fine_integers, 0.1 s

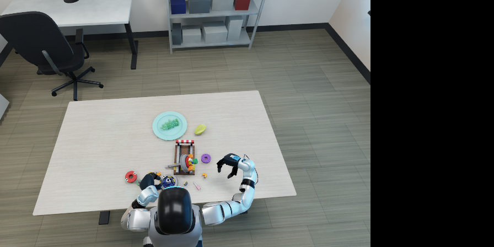R 228 -259 149, -63 53 -57, 65 76 -1, 44, tips -56 55 113, -54 107 120, -62 49 36. L 233 93 90, 21 -52 -82, 92 40 -2, 19, tips 1 69 122, 1 96 129, 42 42 54. Camera -154 -32 1215, 56 -3 -83, -7 -100 -1
22845,-25912,14914,-7679,-20638,-3904,4376,-5619,5525,11297,-5354,10705,12034,-6197,4883,3587,23272,9290,8969,14282,21842,-4608,1884,96,6865,12244,111,9619,12907,4181,4182,5410

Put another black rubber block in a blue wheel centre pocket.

22847,-25928,14937,-7691,-20643,-3912,4920,-5605,5614,11297,-5352,10698,12033,-6196,4883,3586,23381,8569,8715,14657,21630,-4703,59,100,6849,12247,119,9649,12916,4181,4182,5408
